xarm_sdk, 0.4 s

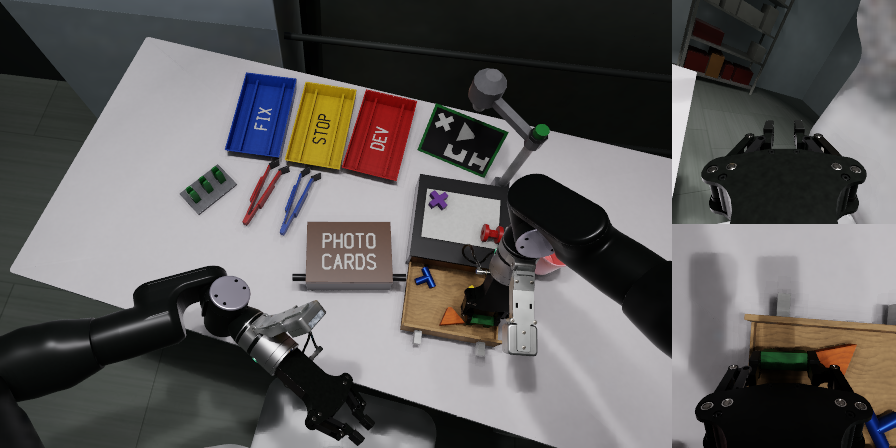R 356 -227 44, -34 -5 -94, -14 99 0, 41. L 131 -48 167, -44 -90 -1, -80 39 46, 20. Camera 151 -11 855, 36 9 -93, 24 -97 0
right.set_servo_cartesian([356.4, -227.5, 44.5, -179.8, -20.0, -171.9])
right.set_gripper_position(523)
left.set_servo_cartesian([131.1, -48.4, 167.3, 91.4, -62.3, -27.4])
left.set_gripper_position(248)

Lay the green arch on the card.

right.set_servo_cartesian([362.8, -225.4, 87.5, -179.6, -16.7, -172.2])
right.set_gripper_position(0)
left.set_servo_cartesian([131.2, -48.4, 167.3, 91.4, -62.3, -27.4])
left.set_gripper_position(250)
